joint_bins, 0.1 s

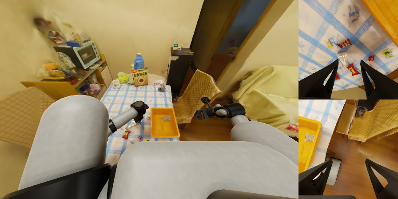R joints 25 45 27 -139 26 75 -25, 428 -331 152, 48 13 -87, 26 -97 0, 89. L joints -12 38 -45 -121 -51 89 -78, 415 158 97, 1 -2 -100, -78 -62 0, 58. Torso joints 684. Base. Camera 66 61 687, 69 0 -72, 0 -100 0

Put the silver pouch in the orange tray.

128 128 127 129 127 127 128 253 141 135 144 125 138 121 137 163 128 128 128 128
